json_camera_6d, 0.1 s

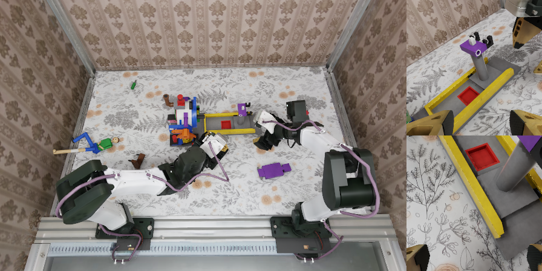R 218 -13 991, -56 1 83, 44 -85 30, 74. L 50 17 884, 56 -57 60, 76 64 -10, 43. Camera 948, -3 -49 -87
{"right": {"position": [0.218, -0.013, 0.991], "rotation": [-0.708, -0.531, -0.466, 0.435, -0.847, 0.305], "gripper": 0.074}, "left": {"position": [0.050, 0.017, 0.884], "rotation": [0.332, -0.512, -0.792, 0.758, 0.645, -0.099], "gripper": 0.043}}

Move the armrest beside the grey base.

{"right": {"position": [0.237, 0.017, 0.979], "rotation": [-0.860, -0.375, -0.345, 0.260, -0.905, 0.336], "gripper": 0.077}, "left": {"position": [0.010, 0.016, 0.878], "rotation": [0.583, -0.488, -0.649, 0.688, 0.722, 0.075], "gripper": 0.041}}
